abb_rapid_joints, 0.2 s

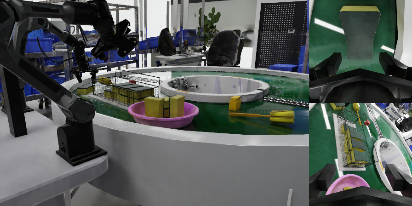R joints -5 48 -40 59 54 60, 219 -160 279, 61 66 -44, 71 -21 67, 85. L joints 12 111 -74 12 41 -29, 413 420 64, 28 19 -94, -55 83 0, 72. Camera -315 -960 327, 65 72 -25, 74 -67 0
T_ROB_R: MoveAbsJ [-4.9,48.1,-40.1,59.3,54.3,60.2], vmax, fine, tool0;
T_ROB_R: g_MoveTo 84.8;
T_ROB_L: MoveAbsJ [11.6,110.6,-73.7,11.8,40.8,-29.2], vmax, fine, tool0;
T_ROB_L: g_MoveTo 72.2;

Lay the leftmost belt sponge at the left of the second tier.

T_ROB_R: g_MoveTo 84.7;
T_ROB_L: MoveAbsJ [11.9,112.1,-73.4,11.6,39.3,-28.8], vmax, fine, tool0;
T_ROB_L: g_MoveTo 73.4;
